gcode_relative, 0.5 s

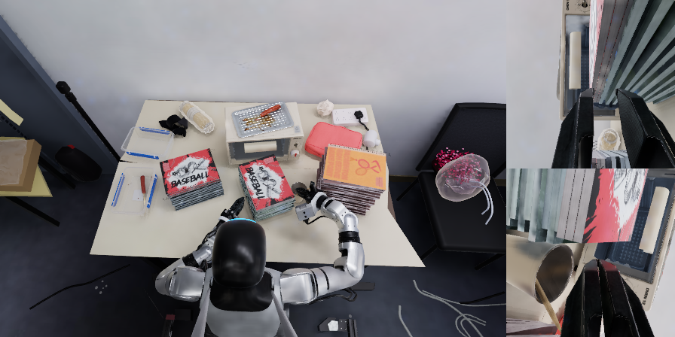R 347 -175 126, 62 64 -46, 32 32 89, 0. L 306 24 111, 86 -51 -3, -3 2 -100, 17. Camera -113 -44 1037, 51 3 -86, 4 -100 -2

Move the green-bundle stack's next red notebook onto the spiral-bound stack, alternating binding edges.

T2 G91 G1 X-0.1 Y-0.1 Z0.2 A0.1 B0.1 C0.1 S17.9
